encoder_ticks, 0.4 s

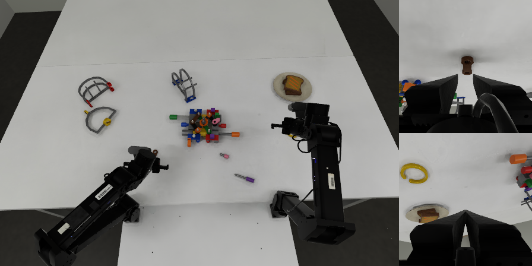R joints -11 60 66 -57 -14 0, 272 -308 160, 64 16 -75, 1 98 21, 0. L joints -36 42 28 -41 -18 -24, 197 213 38, 64 -10 -76, 14 99 -1, 25. Camera -170 9 908, 49 0 -87, -3 -100 -2
1919,2736,2796,1394,1886,2044,0,1638,2522,2372,1585,1844,1777,25

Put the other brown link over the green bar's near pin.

1919,2736,2796,1394,1886,2044,0,1640,2519,2370,1578,1838,1777,25
